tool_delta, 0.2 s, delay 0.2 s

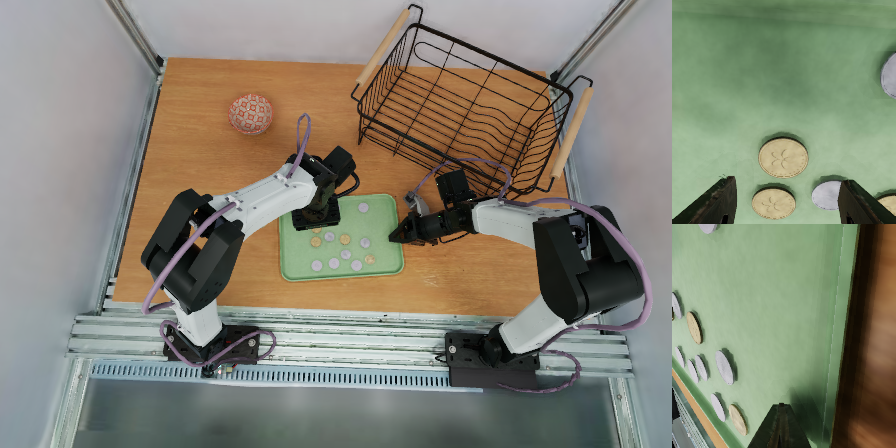R 150 809 229, -74 67 -7, 67 74 5, 0. L -34 784 258, 0 100 -1, 99 0 15, 47. Camera 823, 1 95 31, 100 -1 0

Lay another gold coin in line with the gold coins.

R499510502494500501500 L502498523502500492501
